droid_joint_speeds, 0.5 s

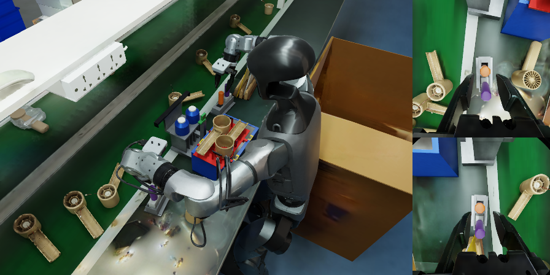R joints -80 -80 69 26 34 -2 81, 301 -238 116, 5 41 -91, 100 -8 2, 39. L joints -86 90 -74 7 -35 16 -76, 279 224 116, 6 -41 -91, -99 -13 -1, 39. Camera -78 568 801, 33 -59 -74, -87 -48 0

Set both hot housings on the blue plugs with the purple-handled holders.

[-0.21, -0.03, 0.06, -0.02, -0.34, -0.42, -0.02, 0.52, -0.14, 0.00, 0.02, -0.13, 0.39, -0.39, -0.12, 0.51]
